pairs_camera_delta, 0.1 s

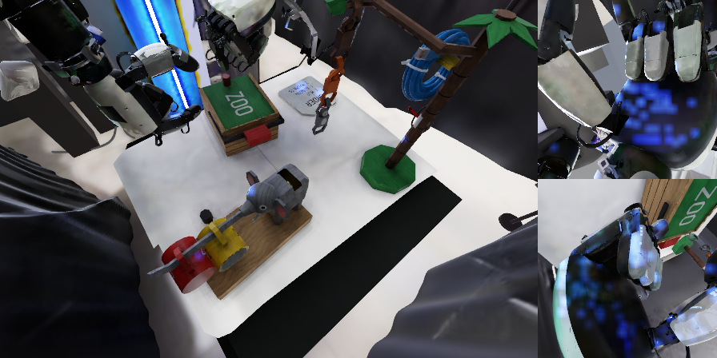R -133 -155 418, 81 -29 51, 10 -79 -61, 56, tips 12 111 79, 15 29 84, 15 73 13, 34 72 4, 50 73 -9. L -61 -233 482, -48 1 88, -77 47 -43, 43, tips 34 -110 69, 34 -40 71, 19 -73 9, 32 -72 -5, 47 -70 -19. Camera 402, 2 -52 -85

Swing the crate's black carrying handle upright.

R: position x=+27 y=+16 z=-16 rotation rx=-7.0 ry=-3.4 rz=-6.3 grip=-3 thumb thumb_x=+0 thumb_y=+0 thumb_z=+0 index index_x=+0 index_y=+0 index_z=+0 little little_x=+0 little_y=+0 little_z=+0 | L: position x=+18 y=-2 z=+2 rotation rx=+0.1 ry=-5.7 rz=-9.4 grip=+5 thumb thumb_x=+0 thumb_y=+1 thumb_z=+0 index index_x=+0 index_y=-1 index_z=+0
